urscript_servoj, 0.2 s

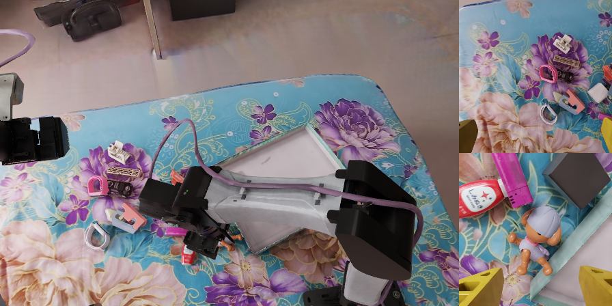R joints 63 101 73 -64 12 5, 171 8 85, 18 -12 -98, 83 -51 21, 57. L joints 12 77 99 -84 5 11, 276 295 314, 48 2 -88, 1 -100 -2, 94. Camera -81 19 808, 51 -8 -86, -15 -99 0
servoj([1.0986, 1.7573, 1.2777, -1.1148, 0.2093, 0.0819]) # right
rq_move(100) # right
servoj([0.2165, 1.3524, 1.7347, -1.4620, 0.0865, 0.1887]) # left
rq_move(0) # left

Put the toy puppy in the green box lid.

servoj([1.1040, 1.7840, 1.2999, -1.1193, 0.2420, 0.1044]) # right
rq_move(99) # right
